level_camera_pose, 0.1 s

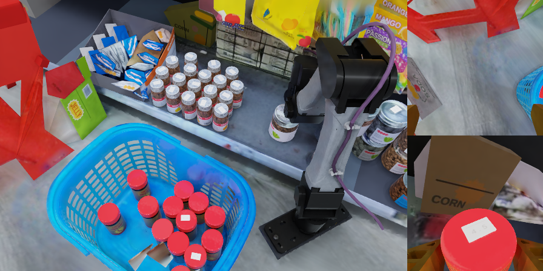R 363 637 652, 72 21 66, 67 -42 -61, 50. L -472 412 209, -21 87 45, 91 1 42, 93. Camera 735, 0 82 57, 100 0 0
R591659413572521566567458439050 L382603302479587545591501542093

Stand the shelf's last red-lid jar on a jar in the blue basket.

R588653412573513567560440446019
